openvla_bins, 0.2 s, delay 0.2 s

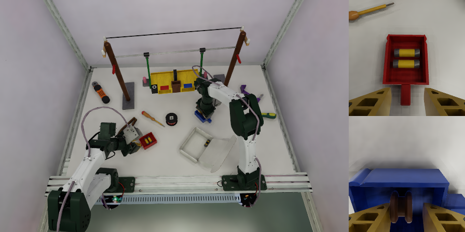R 162 -11 1064, 1 51 86, 62 67 -41, 28. L -183 130 946, 59 5 81, 54 72 -44, 31. Camera 950, -1 -50 -87

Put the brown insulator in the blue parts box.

132 133 123 121 130 127 74 128 128 128 128 128 128 88
